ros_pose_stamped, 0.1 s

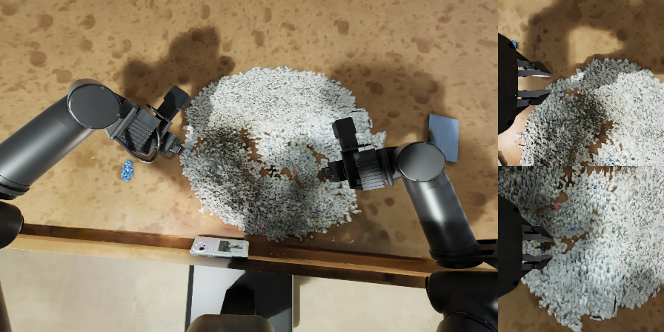R 391 -282 32, 15 3 -99, 27 -96 1, 30. L 440 194 72, 9 -6 -99, -54 -84 0, 29. Camera 252 -27 762, 19 0 -98, 3 -100 1
right_pose: {position: {x: 0.3908, y: -0.2819, z: 0.0318}, orientation: {x: -0.988, y: -0.137, z: -0.077, w: 0.007}}
right_gripper: {position: 0.0303}
left_pose: {position: {x: 0.4402, y: 0.1937, z: 0.0715}, orientation: {x: 0.958, y: -0.283, z: 0.053, w: 0.014}}
left_gripper: {position: 0.0292}

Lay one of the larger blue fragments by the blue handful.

right_pose: {position: {x: 0.3908, y: -0.2817, z: 0.0316}, orientation: {x: -0.988, y: -0.136, z: -0.077, w: 0.007}}
right_gripper: {position: 0.0294}
left_pose: {position: {x: 0.4632, y: 0.1529, z: 0.0656}, orientation: {x: 0.952, y: -0.304, z: 0.032, w: 0.009}}
left_gripper: {position: 0.0300}
